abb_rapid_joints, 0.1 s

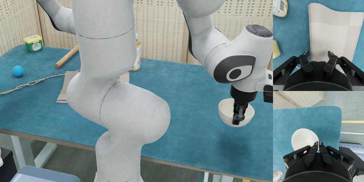R joints -16 -6 -26 -156 11 157 -11, 330 -524 133, 17 1 -98, -98 -7 -17, 5. L joints -7 33 -7 -111 5 141 11, 591 103 46, -5 0 -100, -96 -29 5, 72. Camera -507 -474 739, 79 28 -54, 33 -94 0
T_ROB_R: MoveAbsJ [-15.6,-6.3,-26.0,-156.2,11.4,157.2,-11.2], vmax, fine, tool0;
T_ROB_R: g_MoveTo 5.2;
T_ROB_L: MoveAbsJ [-6.6,33.3,-7.1,-111.0,5.5,140.9,11.1], vmax, fine, tool0;
T_ROB_L: g_MoveTo 72.1;

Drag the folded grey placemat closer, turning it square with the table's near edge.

T_ROB_R: g_MoveTo 0.1;
T_ROB_L: MoveAbsJ [-5.9,36.2,-7.7,-108.7,4.8,141.5,12.5], vmax, fine, tool0;
T_ROB_L: g_MoveTo 72.3;
